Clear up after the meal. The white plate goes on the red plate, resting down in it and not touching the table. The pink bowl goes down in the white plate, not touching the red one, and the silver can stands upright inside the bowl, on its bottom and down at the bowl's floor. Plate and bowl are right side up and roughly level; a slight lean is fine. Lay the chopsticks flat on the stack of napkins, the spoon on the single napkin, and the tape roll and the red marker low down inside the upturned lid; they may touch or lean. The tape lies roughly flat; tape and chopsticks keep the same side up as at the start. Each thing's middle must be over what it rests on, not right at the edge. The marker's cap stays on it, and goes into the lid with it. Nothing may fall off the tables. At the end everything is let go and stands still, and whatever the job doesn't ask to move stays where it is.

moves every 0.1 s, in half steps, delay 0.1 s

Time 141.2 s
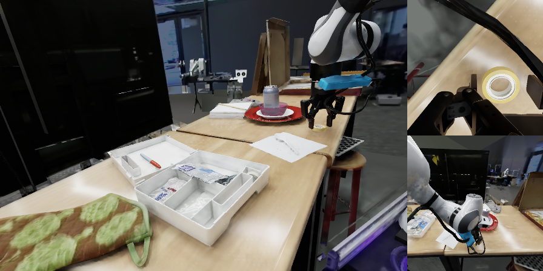C520 R595569428501600500400501493056e619432338

R502510512501500502460
R503510510500500500460
R503510510500500500460
R502510509500500500460
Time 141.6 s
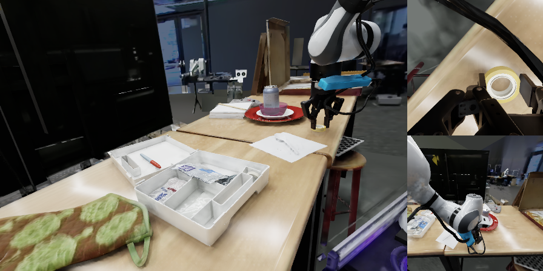C520 R595569428500600500400500493044e619432338

R502510509
R501510507
R501510507
R502510506
R502486506
R502462506
R502438506
R501418502
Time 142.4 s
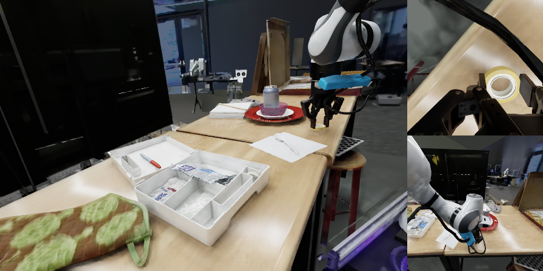C520 R595568430500600501400500493044e620432338

R502428499
R501446494
R500468490
R501482489
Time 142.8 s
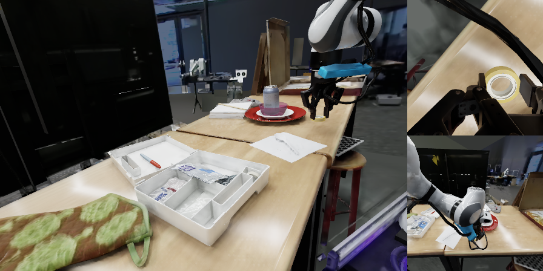C520 R595560431500600501400500494044e621432333

R501486489
R501488492
R499488496
R499492498
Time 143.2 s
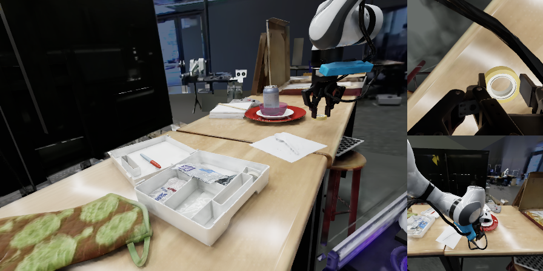C520 R595559430500600500400500494044e622433332

R498496501
hold
hold
hold
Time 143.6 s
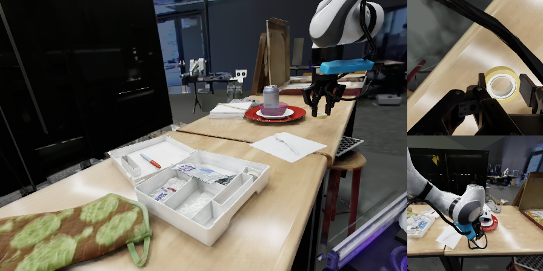C520 R595558429500600500400500493044e622433330

hold
R471500495500504500490
R442496488500508500490
R415494480498512501490
R399492476500514503490
R395492474498516504490
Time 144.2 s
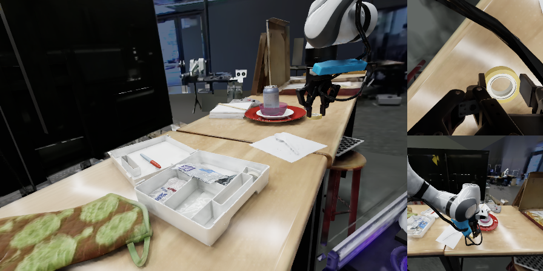C520 R588557428502600501400502495044e621433330

R424496481498514504490
R425496480498514504490
R421496481497514502490
R409496478497516502490
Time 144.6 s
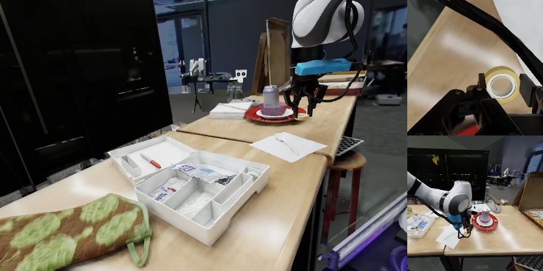C520 R577555425501600502400501499044e620433330

R425500483497514502490
R419502482495514504490
R417502482495516504490
R404500479495516504490
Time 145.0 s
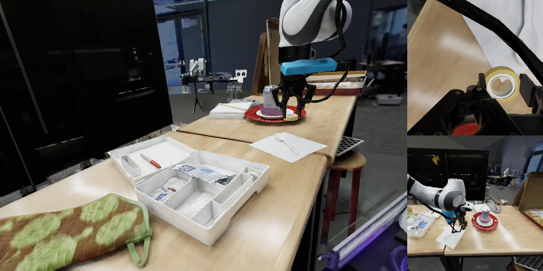C520 R566554422501600502400501504044e619432331

R424502484495514504490
R419504482495514504490
R417504482494516502490
R404502479494516502490
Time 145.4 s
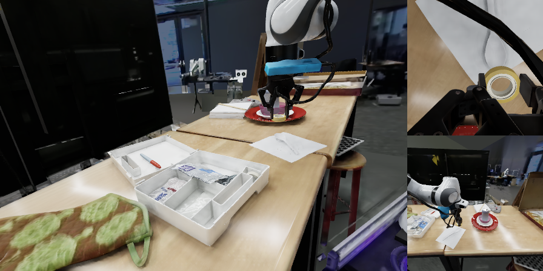C520 R555553419501600502400501509044e616432333

R422504483494514502490
R418504481494514502490
R414506482494516502490
R403504478495516504490
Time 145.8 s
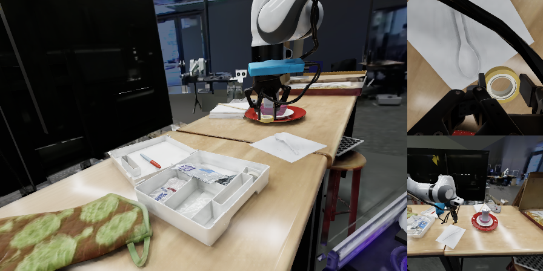C520 R544552417502600503401501514044e613432335

R421506481494514502490
R417508479492514503490
R414508479492516503490
R403508478494516502490
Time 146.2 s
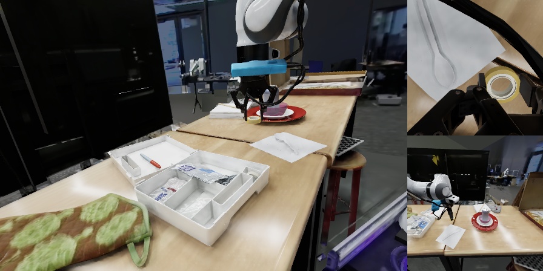C520 R533551414501600503402501519044e609432339

R421510481494514502490
R418512481494514502490
R417512482496514501490
R405512481496516501490
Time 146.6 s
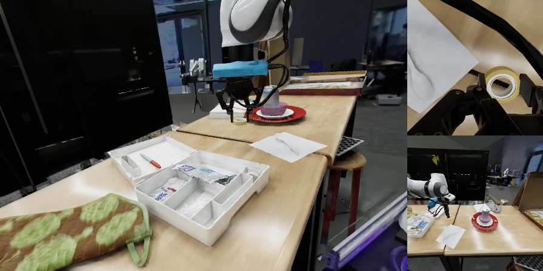C520 R521550411500600502403499524044e605433343

R425512486494512499490
R422516485494512499490
R418518486496514498490
R405518484496516498490
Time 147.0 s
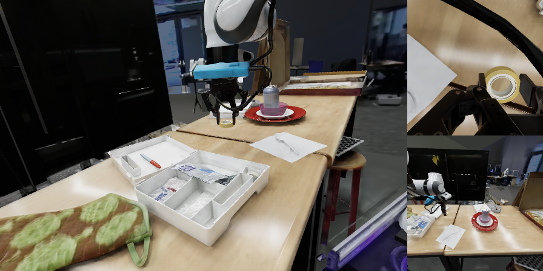C520 R510550408500600502404499529044e601434347

R424518484496512498490
R421520484496512498490
R416522485497514500490
R405522484497516500490
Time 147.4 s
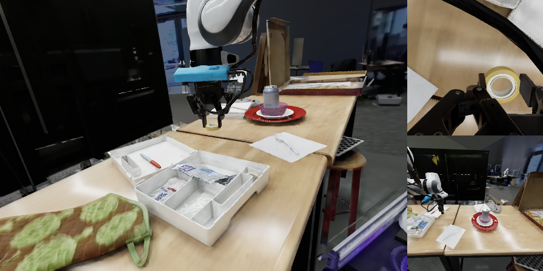C520 R499551405500600502406499533044e595436352

R424522484494512499490
R421524484494512499490
R416526485496514498490
R404526482496516498490
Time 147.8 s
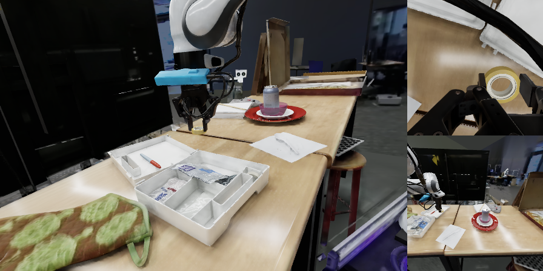C520 R488551403500600501408499538044e589439357

R422524485496512498490
R424540484496512498490
R430550489497512500490
R433556490497512500490
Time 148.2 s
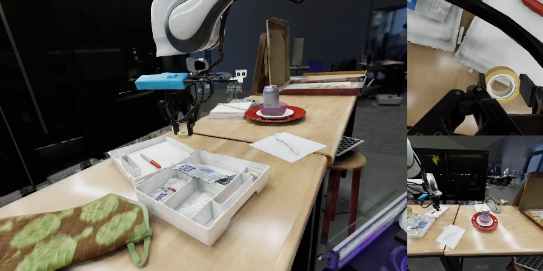C520 R478553400500600501409499542044e583443361

R438554490497510500490
R453544496497508500490
R469544499497506500490
R480544503
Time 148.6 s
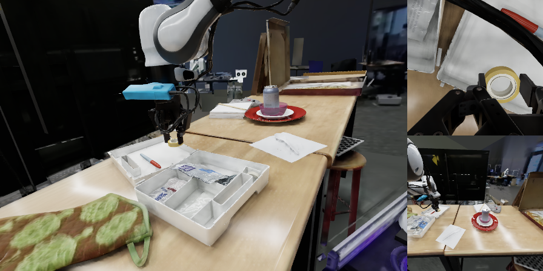C520 R471558398500600500411500545044e577447364

R488544504
R488544504
R488542504
R487540503
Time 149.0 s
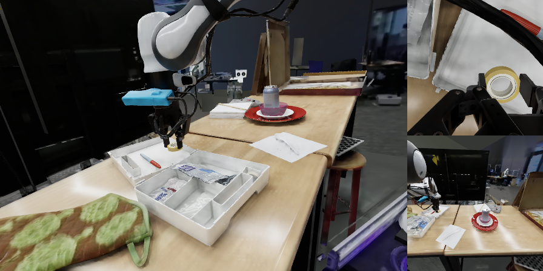C520 R470562398501600500411501545044e575449366

R487540503
R487540503
R487536503
R487530503
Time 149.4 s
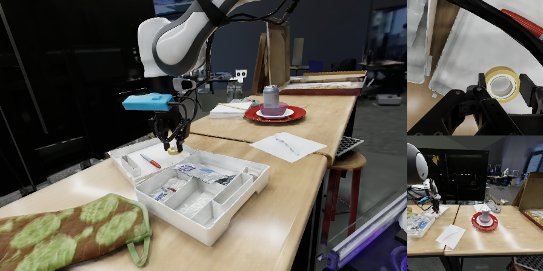C520 R470564398501600499411502545044e574450367

R488524504
R490520503
R490520503
R490520503
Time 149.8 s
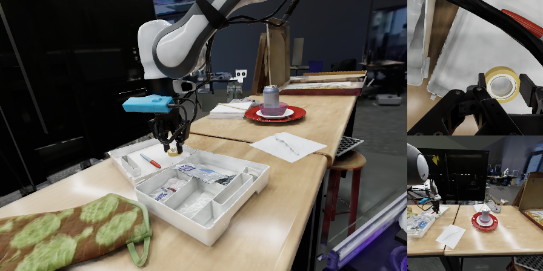C520 R469565398501600500411501545044e573451367

R491520502
R494514499
R497508500
hold
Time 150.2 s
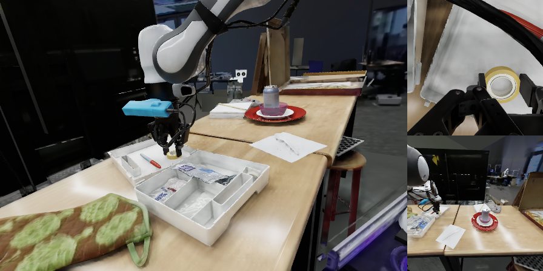C520 R468568398500600500412500547044e572451367

hold
hold
R500500500500500500516
R500500500500500500516
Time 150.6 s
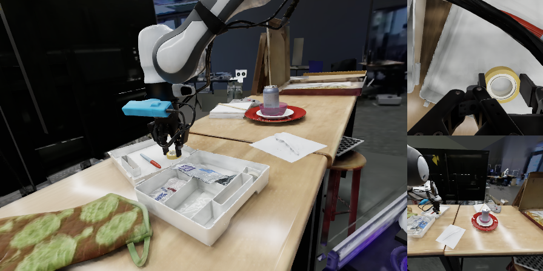C520 R468568398500600500412500547044e572451367

R500500500500500500516
R500500500500500500509
hold
hold
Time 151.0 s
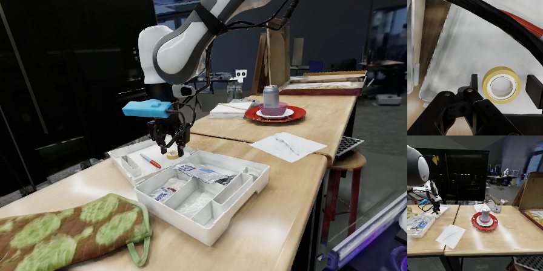C520 R468568398500600500412500547060e572451367

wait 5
R502478499
R502456499
R508422497
R518396491
R529392485
R538400480
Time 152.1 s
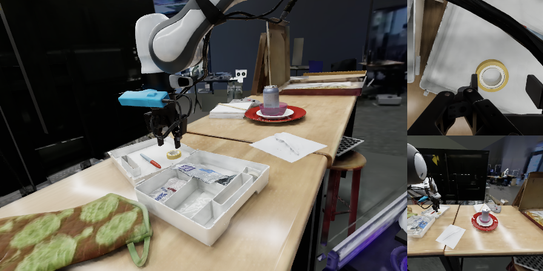C520 R467560400499600501412498548060e574450365

R537434479498496497500
R531466481495494497500
R528490483495494497500
R526502484495494497500
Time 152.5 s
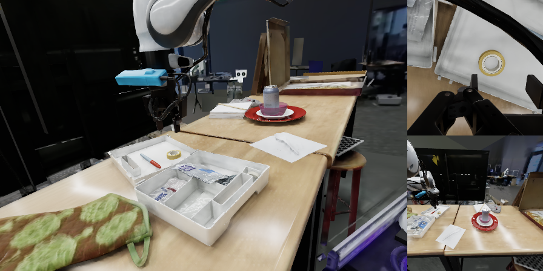C520 R468549399498600502413498549060e578446362

R524502486495494497500
R523500487495494497500
R520496489496496498500
R515494496
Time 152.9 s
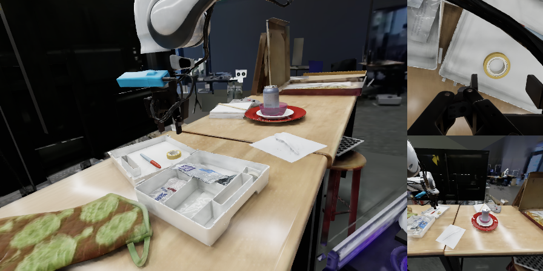C520 R470550397500600501412499548060e578445361

R510494497
R506496501
R502498499
hold
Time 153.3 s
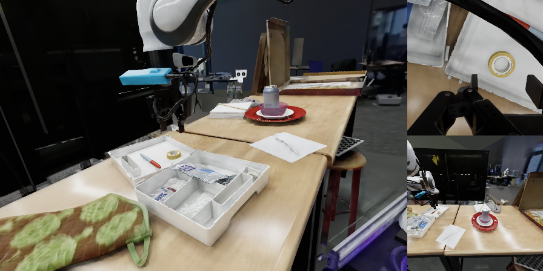C520 R472549397500600500412500547060e580444361

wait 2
R497502502
R497502502
R497502502
R496502501
R496502501
R496502501
R496502501
R496502501
R496502501
R496502501
R496502501
R496502501
R496502501
R496500501
R496500501
R496498501
hold
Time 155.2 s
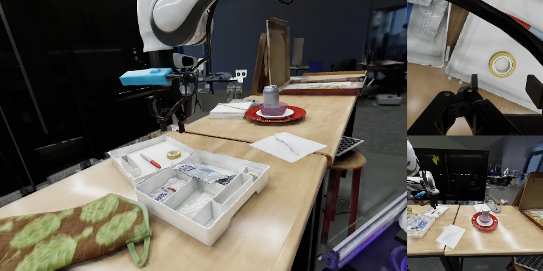C520 R472549397500600500412500547060e580444361

hold
hold
hold
hold
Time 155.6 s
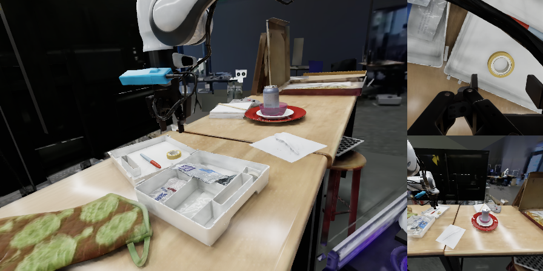C520 R471549397500600500412500547060e579444361

done
